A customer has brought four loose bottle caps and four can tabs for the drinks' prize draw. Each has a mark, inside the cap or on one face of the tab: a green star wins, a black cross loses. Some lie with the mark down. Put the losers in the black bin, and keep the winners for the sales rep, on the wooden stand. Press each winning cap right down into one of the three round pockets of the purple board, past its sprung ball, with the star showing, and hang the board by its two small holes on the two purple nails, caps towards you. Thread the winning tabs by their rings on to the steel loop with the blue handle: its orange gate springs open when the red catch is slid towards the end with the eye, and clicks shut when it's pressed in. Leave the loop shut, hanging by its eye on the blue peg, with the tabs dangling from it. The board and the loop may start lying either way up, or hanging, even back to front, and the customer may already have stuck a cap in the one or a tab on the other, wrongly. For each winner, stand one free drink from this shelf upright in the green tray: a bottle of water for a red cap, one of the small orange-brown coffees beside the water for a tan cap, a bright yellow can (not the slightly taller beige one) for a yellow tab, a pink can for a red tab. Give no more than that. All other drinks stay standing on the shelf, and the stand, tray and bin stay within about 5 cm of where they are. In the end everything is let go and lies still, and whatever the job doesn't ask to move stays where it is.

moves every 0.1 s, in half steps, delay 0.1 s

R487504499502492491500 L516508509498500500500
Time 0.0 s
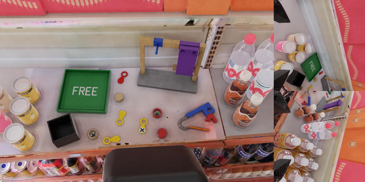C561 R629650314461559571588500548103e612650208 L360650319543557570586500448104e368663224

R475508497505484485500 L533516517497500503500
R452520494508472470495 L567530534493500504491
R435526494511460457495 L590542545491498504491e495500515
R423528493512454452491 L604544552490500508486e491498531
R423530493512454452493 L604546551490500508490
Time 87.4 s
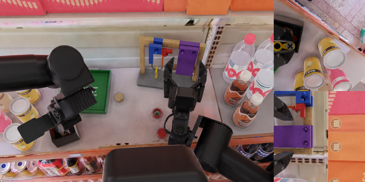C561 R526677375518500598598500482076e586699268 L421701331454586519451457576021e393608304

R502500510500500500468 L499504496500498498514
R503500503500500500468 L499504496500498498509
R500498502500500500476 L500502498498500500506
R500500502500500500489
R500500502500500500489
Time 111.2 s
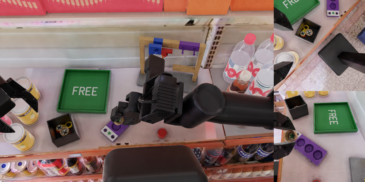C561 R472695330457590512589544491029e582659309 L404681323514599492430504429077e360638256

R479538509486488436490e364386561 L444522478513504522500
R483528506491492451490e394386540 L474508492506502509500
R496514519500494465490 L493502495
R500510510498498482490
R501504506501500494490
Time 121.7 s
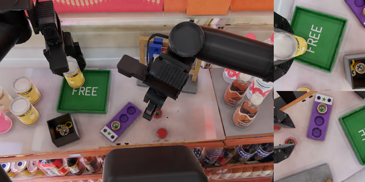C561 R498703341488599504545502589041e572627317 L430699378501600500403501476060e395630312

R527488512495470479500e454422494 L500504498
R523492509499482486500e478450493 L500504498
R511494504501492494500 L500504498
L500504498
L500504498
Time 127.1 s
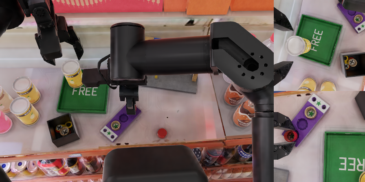C561 R481710348500600500503500600029e543611316 L430683378501600500403501477074e397620311

R501522494
R503522493
R503520493
R500500500500500500490
R500500500
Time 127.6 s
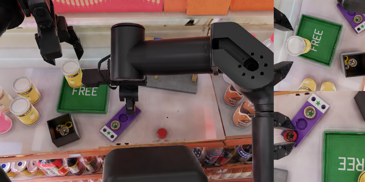C561 R481710348499600501503499600029e543612317 L430683378501600500403501477074e397620311

R500504498
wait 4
R497500497
R497500495498500498490
R497500495
hold
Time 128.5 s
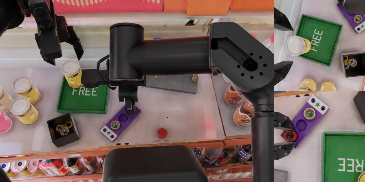C561 R480710347499600500503500600029e542612316 L430683378501600500403501477074e397620311

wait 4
R502502500
R502506500
R502508500
R502510500
R500510500
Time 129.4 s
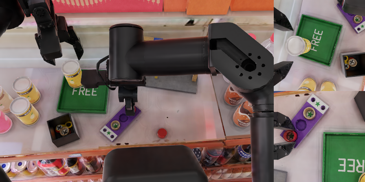C561 R480711347500600500503500600029e542612317 L430683378501600500403501477074e397620311

R500510500
R502512500
R502510500
R502512500
R502510500e501516506
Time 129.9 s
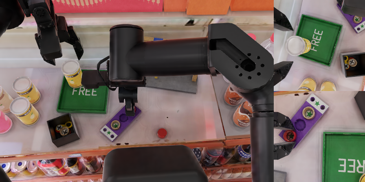C561 R480712347499600500503500600029e542613317 L430683378501600500403501477074e397620311

R502510500
R502512498
R502510498
R502510498
R502510498
R502510498
R502510498
R502510498500500498504
R502510498
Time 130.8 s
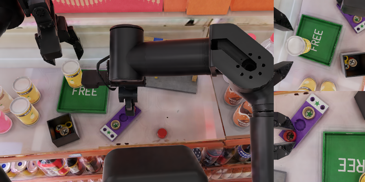C561 R480712347499600500503500600029e542614317 L430683378501600500403501477074e397620311

R502508498500498498514
R502508498500498500508
R503492497500500500506
R505474497
R502476500500500500482
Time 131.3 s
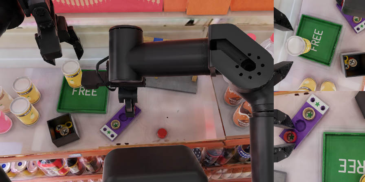C561 R481711347500600500503500600037e542614317 L430683378501600500403501477074e397620311

R496488501500500500482
R498506500500500500487
R500514500500500500495
R500514500
R500516498
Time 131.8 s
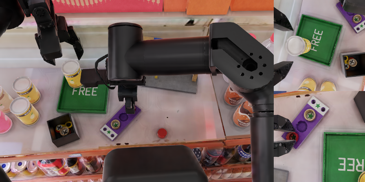C561 R480709347500600500503500600020e542612317 L430683378501600500403501477074e397620311

R502516498
R501514496
R501514496
R503514495
R503514495
R501516496
R503516495
R503514495
R503504495
R503492495
R519468494501498504500 L508504492500496500500
R534446495504498509500 L517506486500494500500
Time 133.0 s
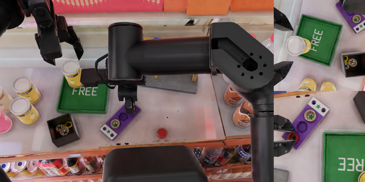C561 R481708346500600500503500600020e545612316 L431683378501600500403501476074e397619310

R566440493512496518507 L549514462500486500500e475466473
R591448484516494525507 L579520441500476500500e472460465
R606452480517494529511 L588520427501476504494
R606452480517492529507 L591520428500476502494
R608452480516492527510 L592522428500476502491
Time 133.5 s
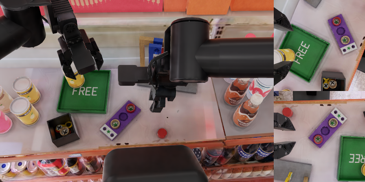C561 R501696344481598511499489599028e580609306 L448688366501600500410501457072e393613305

R608454478516494527507 L594522428500476502494
R607454476517496529510 L596522425498478502492
R609456475517496529507 L596522427500478502494
R607456476516496527510 L599524429500478502492
R605456476515496529508 L598524427500478502494e569494534
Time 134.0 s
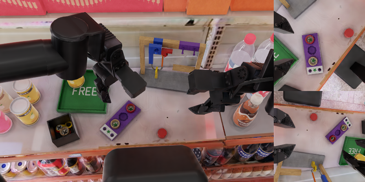C561 R529683339457587523497473596041e617623270 L473693349501600501424501435061e401607307

R604456481515496529510 L598526427500478502492e579504540
R605460483515498529507 L599530422498478500494
R580470490511500522507 L598528425498478500492
R554482496507502513500 L596528427498478500495
R524492497503500505500 L574522445498486500495
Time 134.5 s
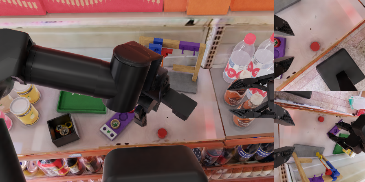C561 R552673335438572531500461592053e623646237 L497699332500600502443501418051e421607316

R508498500 L552516460498492500500
L525508482
L510504492
hold
hold
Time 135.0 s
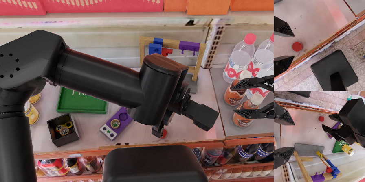C561 R554673334437571531500460592055e622648235 L506701326499600501448500415047e433612319

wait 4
L500508498
L500516498
L499534494498502498500
L499550494
L497546495
L497536495
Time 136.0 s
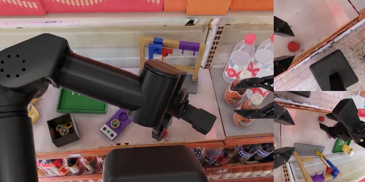C561 R554673334437571531500460592055e622648235 L506708325500600500447500415047e433616321

L500522498
L500516498
L500508500500500500470
L500504500500500500470
L500500502500500500478
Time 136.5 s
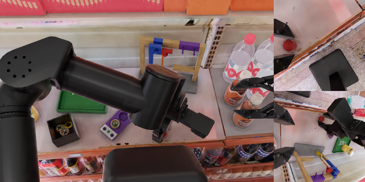C561 R554673334437571531500460592055e622648235 L506713325500600500447500415035e434619322

L498500502500500500489
L498500502500500500489
L498500500500500500489
L500500500
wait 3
R489502496511498504500 L498486502
R478504495520496506500 L498472502
R456512487536492513500 L499450504492498483490
R437514483551488519500 L497434507485498469490
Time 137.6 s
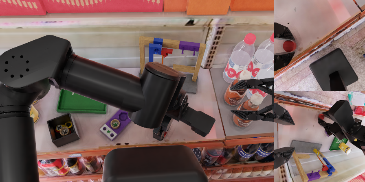C561 R551672335434564539500448585055e621652230 L506709324502600498447499415029e430619321

R429520475554486523500 L489434517477494454490
R427522475554486523500 L487440517471494443490
R427520475554486523495 L482446518464490438490
R429520475554488523495 L481448517464490438490
R429518477556488522494 L480450519464490438490
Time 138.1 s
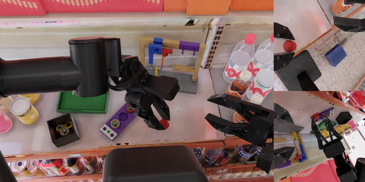C561 R533675330420524556504411545053e613665218 L506692326547585474448502414029e399628313

R428516479556486522500 L481452517462492439490
R428512481554486523500e456596532 L481454517462492439490
R431508483556486522500e436610535 L483456516462492441490
R449500493543490519500 L485472514472492457490
R465496500527494512500 L488486511481494471490
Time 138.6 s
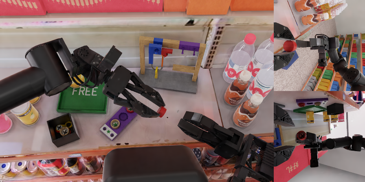C561 R516680324414482547519402497048e604683222 L503677329583536457453502411029e383646303

R482496500513498505500 L495492503491498486490
R494496501 L497502503
hold
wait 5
L479506497508506506490
L460510495515510513490
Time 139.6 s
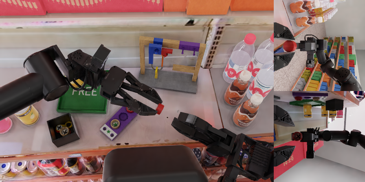C561 R513679324414474544523403488048e599689225 L501676329586527456454501411029e382650300

L423516497530516526490
L392522494541526538490
L381520498546526541490
L380520496548526540490
L378520495548528540490
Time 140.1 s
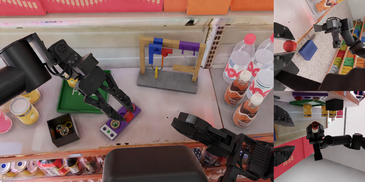C561 R513679324414474544523403488048e599689225 L477683327562564455435510425029e376642295

L378518495548528540490
L380520494548528540490
L379520492548528540490
L379520492546528541490
L381520492544526539490
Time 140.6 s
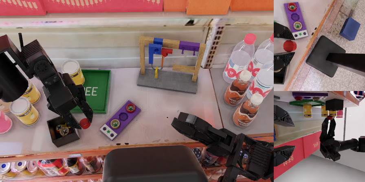C561 R513679324414474544523403488048e599689225 L444690325521596479414508450029e368636282

L412516493533520527490
L441510493522512518490
L470504496510506510490
L493500497
hold
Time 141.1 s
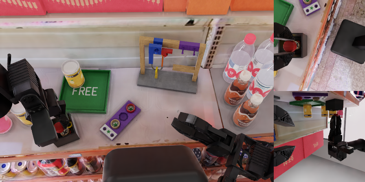C561 R513679324414474544523403488048e599689225 L427693324500600499407500463029e363636271

hold
L503512503
L503526505502502502490
L501542504
L502552500
L502542498
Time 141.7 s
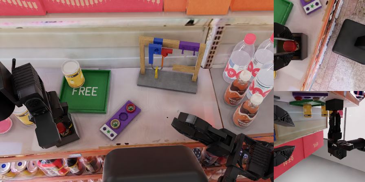C561 R513679324414474544523403488048e599689225 L427699326500600501407500463029e363637271

L501528496
L502514498500500500514
L502506498500500500509
L500502500500500500506
hold
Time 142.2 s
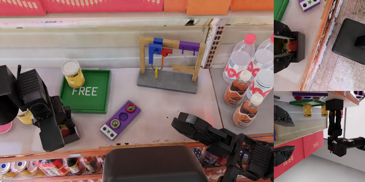C561 R513679324414474544523403488048e599689225 L428704325500600500407500463037e363638271

hold
hold
hold
hold
hold
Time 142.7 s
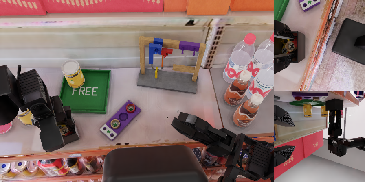C561 R513679324414474544523403488048e599689225 L428704325500600500407500463037e363638271

hold
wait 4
R492504502494500491500 L500486500
R482508504488502484500 L500474500
R465518508478504468500 L500452510508504492500
R454526512469504454500 L500440518513508487500
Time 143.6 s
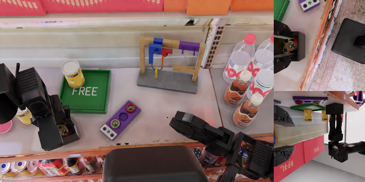C561 R511681326413486547513401495048e601687227 L428701325501600500407501464037e363638270

R446522506468502448507 L494450536525512474508
R442520507468504448507 L495466550537518463508
R440516507468504450509 L482478555540518460514
R438510508469502452506 L480480556538522459510
R437506510471500451508 L467482555528522471513
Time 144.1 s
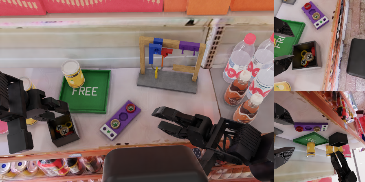C561 R499692330424545547466411531056e605684244 L428691336532591525408536487048e361638260

R431500513471500451505 L457484555521522483509
R428498516471500451507 L450482558510524500513
R428500516471500453505 L438480561501524514510
R432506517471502451508 L431476567490526529513
R435510519468502450506e417330687 L420478565483526543509
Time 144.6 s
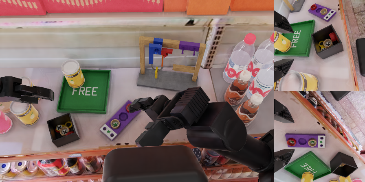C561 R485698333458587526434451557066e579688289 L413689348541588523409539511065e364634269

R446512524472502447508 L423476569480526550513
R456510534475506442505 L399460570479528562509e648298612
R464506524483504459505e401372561 L386452560481524564509e650326593
R477498524492502473500 L379446554481520564505e646362582
R490500512497502486500 L401442543489514550500e613400555
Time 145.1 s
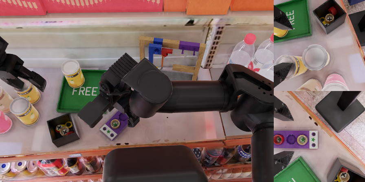C561 R473702336496600501425497566074e557654319 L402692358517598504404516525080e380613293

R495500503 L433446529495508534500e577436532
L473464516500504516500e535470511
L493488506
hold
L504498501
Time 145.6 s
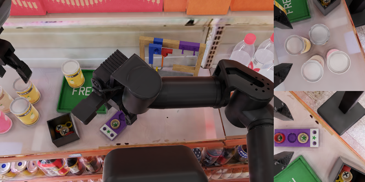C561 R472702337500600500426500567075e553651320 L391685363499600499404500529082e393602299

L504498501
L504498501
L504498501
L502498502
L502498502
hold
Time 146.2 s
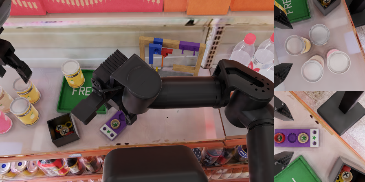C561 R472702337500600500426500567075e553651320 L391685363499600499404500529082e393602299

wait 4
R500510502 L504512499
R499522504 L504526499
R500542508 L503544495
R502556508e506494501 L501556496e500502502
R503552503e507484503 L501558494e507498503
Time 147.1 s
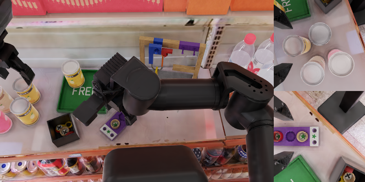C561 R471708338500600500425500566075e553653319 L392690364500600501404500529082e392604300

R508534508 L492550492
R505524503 L497536497
R502518502 L501530494
R502510502498500500468e503480503 L499518494498498498464e507496503
R500504502500500500468e503476503 L501508496498498498464e509492502
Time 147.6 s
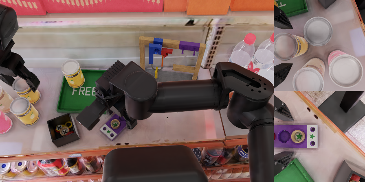C561 R472715338500600499425501566072e553652320 L392700363500600500404500529078e392605300

R504496509504500499476 L498498498500500502471
R500500502500500500489 L502498500500500500486
R500500502500500500489 L500498500500500498486
R500500502500502500489 L498500500500500500486
hold
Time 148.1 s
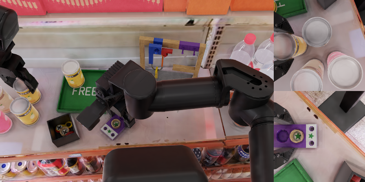C561 R472716339500600500425500566056e554649320 L392701363500600499404500529060e393604301

hold
hold
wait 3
R500486500 L500492500
R500472500 L500484500
R503452503507506511490 L504466501
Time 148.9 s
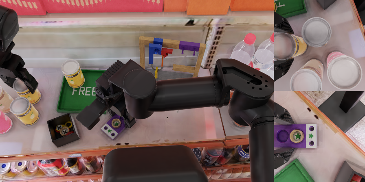C561 R472714339501600500426501567056e555649320 L392700362500600499404500529060e393603301

R508440506513512520490e547464500 L511454502502502500490
R517450513524522534490e578486491 L549464499502510500490e531456493
R525458519532530542490 L581478496502518502490e542452495
R530472508531532546490 L596486489501522504490
R528474506532534550490 L598490488502522502490
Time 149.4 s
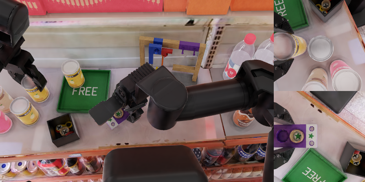C561 R475702343476595522444468577056e569649317 L404694361500600499407500536060e399596300

R529478500530532551490 L604492487500522500490
R529480500529532549490 L602488489500522502490
R531484499525532548490 L576490493500518502490
R531488499523532546490 L548492495500512502490
R531494501518532543490 L520494500e526484496
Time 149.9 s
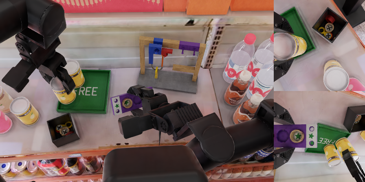C561 R483693348452563560493429570056e584671301 L426693358499600499414500551060e408591301

R528498498515530542490 L508496500e520484496
R541494507518538551490e501638321 L496496501
R552498511516544562490e480640265
R567518516506548564490e459608253
R581520523501552567490e438572268
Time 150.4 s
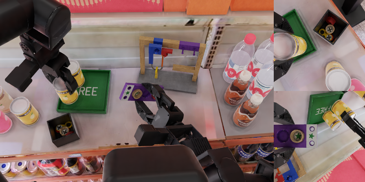C561 R491686352454526585546425548056e584699267 L428692358498600499415499553060e411589301

R588526525496550564490
R581526525496546556490
R580514527502548555490
R578512530504548556490
R578514530506548552490
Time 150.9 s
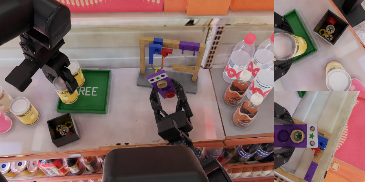C561 R509687359486504599593466515056e565709229 L428692358499600499415499553060e411589301

R578512530507548550490e430506491
R556508522504536538490e466506514
R537500518505522521490
R516492509505510511490 Le508494498
R507498503 Le508494498
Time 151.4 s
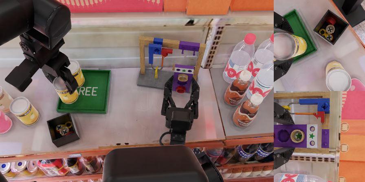C561 R523689364516499599599499483056e551710226 L428692358499600499415499553060e411589301

R504498501e508502506
R504498501e510502506
R502496500
hold
hold
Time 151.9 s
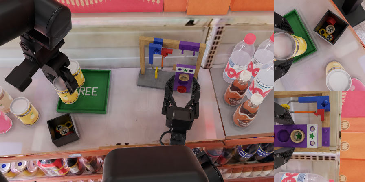C561 R524689365517499598598500483056e551710227 L428692358499600499415499553060e412589301

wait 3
R501486504 L502508502
R501478506 L502516502
R503460514e522508542 L502532502
R506452519504500499490e529510557 L504544499
R505456523505500497490 L502538498
R503482524 L499526496
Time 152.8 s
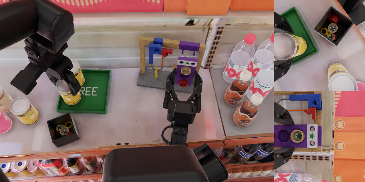C561 R525682367518499598598499482056e554711234 L429698359499600500415499553060e412590302

R505494521e528502541 L500514498
R507498521e540500542 L500510498
R505494521 L500508498
R504496520 L498506498
R506500519e526498533 L498504498
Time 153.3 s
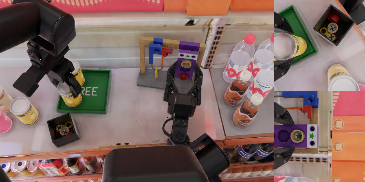C561 R526681372518499598598499482056e559712242 L429700359499600500415499553060e412591303

R507500521e533496538 L498504498
R503500514 L500504498
R501506504 L500504498
R500508502 L498504498e490508502
R500508502e528494514 L498504498e488508503
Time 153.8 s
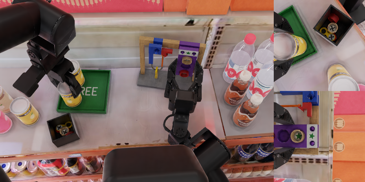C561 R526682375518498598598500482056e563711246 L429700359499600500415499553060e412591303

R500506500e528494514 L500506498
R500504502 L498506498
R498506500 L498504498
R498506500 L498504498
R500506502 L498506498
R500506502 L498506498
R500506502 L498504498
R500506502 L498504498
R500506502 L498504498
R500506500 L498504498
R500504500 L498506498
R500504500 L498504498
R500504500 L500504498
R500504500 L500504498
R500504500 L500504498
R500504500 L500504498
R500504500500500500505 L500504498
L498504498
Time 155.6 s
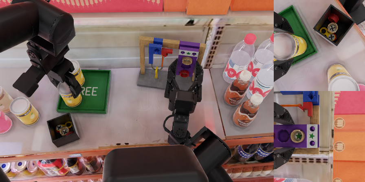C561 R527682375518498598598500482056e566711248 L429700359499600500415499553060e411592303

R500502500500500500514 L498504498500500500514
R500500500500500500509e517496513 L500504498
R497496488500500500514e522494507 L500504498500500500513
R495486477504500499509 L500502500500500500506
R489488449502500502507 L500474498
